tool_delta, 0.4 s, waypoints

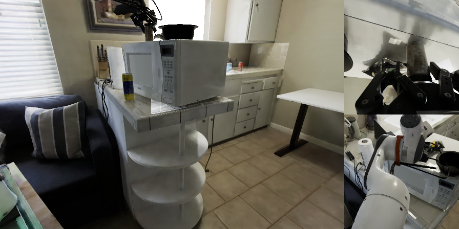R -119 -94 1003, 32 80 51, -85 0 53, 67. Camera 271, 0 36 93, 100 1 0

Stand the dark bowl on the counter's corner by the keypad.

R506496431499499506499
